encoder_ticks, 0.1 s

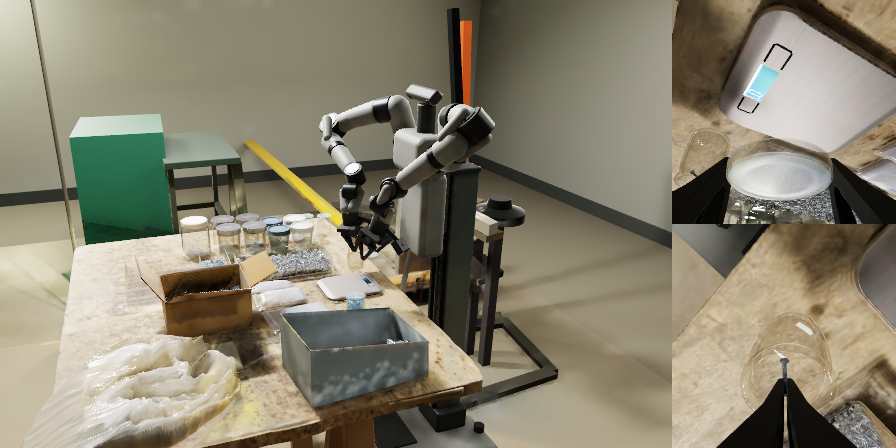R joints -66 42 -96 -134 -17 42 -63, 225 -13 72, -11 3 -99, 71 70 -6, 1. L joints -99 69 -119 -126 -118 -29 9, 244 156 122, 16 -30 -94, 87 49 -1, 55. Camera 917 1698 831, -32 -88 -34, -94 34 0
1293,2528,953,522,1849,2525,1330,1,926,2834,694,610,706,1718,2147,55

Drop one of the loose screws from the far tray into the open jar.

1304,2509,939,538,1844,2530,1349,0,926,2834,694,610,706,1718,2147,45
